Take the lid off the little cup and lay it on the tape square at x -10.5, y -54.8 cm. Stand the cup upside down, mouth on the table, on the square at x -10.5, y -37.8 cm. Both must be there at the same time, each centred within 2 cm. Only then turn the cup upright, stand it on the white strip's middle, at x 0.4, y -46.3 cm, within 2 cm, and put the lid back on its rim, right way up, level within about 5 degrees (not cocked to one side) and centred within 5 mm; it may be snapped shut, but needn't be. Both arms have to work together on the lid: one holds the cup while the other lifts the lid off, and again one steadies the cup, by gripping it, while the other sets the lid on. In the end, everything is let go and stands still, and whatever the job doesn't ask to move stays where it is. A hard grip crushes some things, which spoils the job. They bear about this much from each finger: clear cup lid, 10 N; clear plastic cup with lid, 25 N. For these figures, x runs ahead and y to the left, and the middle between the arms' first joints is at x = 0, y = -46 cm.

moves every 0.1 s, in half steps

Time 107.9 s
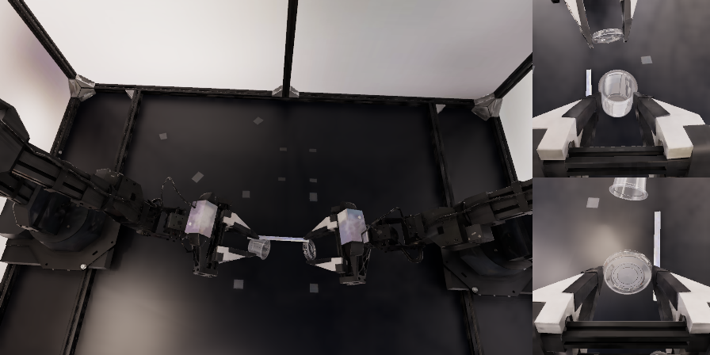C565 R525676293421561498498500600045 L498670294587547486483501401030

R506522472503492456500 L460518467506512538490
R504520470503492456500 L466514464506512536490
R506520468501492456500 L468510464508512536490
R508520467501494456500 L468510464508512536490
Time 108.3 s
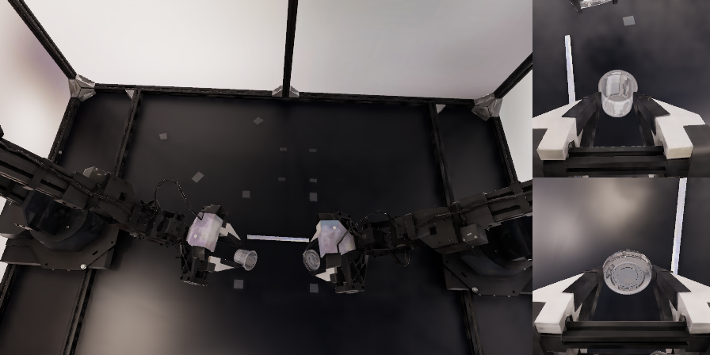C565 R527680288441580494493502600045 L492673289573567484477501403030

R508524469509490453500 L468508464508512534490
R508526469511486453500 L470508464506512534490
R508526469507488453500 L469508462508510534490
R508526471507490455500 L470508464512512533490
